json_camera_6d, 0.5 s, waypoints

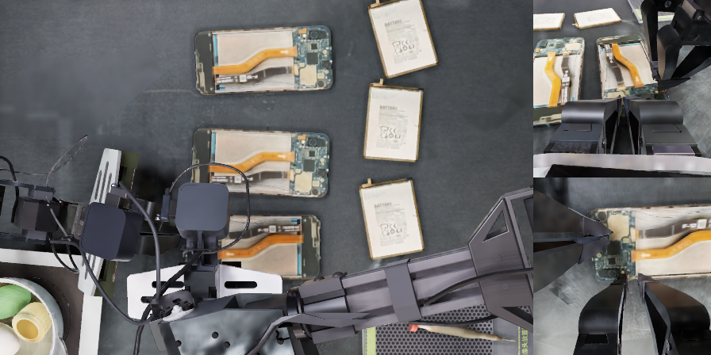R -55 108 844, 3 -14 99, 100 0 -3, 9. L -84 60 845, 87 15 46, -16 99 -1, 0. Camera 865, -2 -2 -100
{"right": {"position": [-0.055, 0.108, 0.844], "rotation": [-0.004, -0.991, -0.136, 0.999, 0.001, -0.034], "gripper": 0.009}, "left": {"position": [-0.084, 0.060, 0.845], "rotation": [0.456, 0.066, -0.888, -0.164, 0.986, -0.011], "gripper": 0.000}}

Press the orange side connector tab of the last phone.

{"right": {"position": [-0.041, 0.108, 0.833], "rotation": [-0.208, -0.968, -0.139, 0.978, -0.202, -0.053], "gripper": 0.009}, "left": {"position": [-0.128, 0.048, 0.811], "rotation": [0.473, 0.074, -0.878, -0.168, 0.986, -0.007], "gripper": 0.000}}
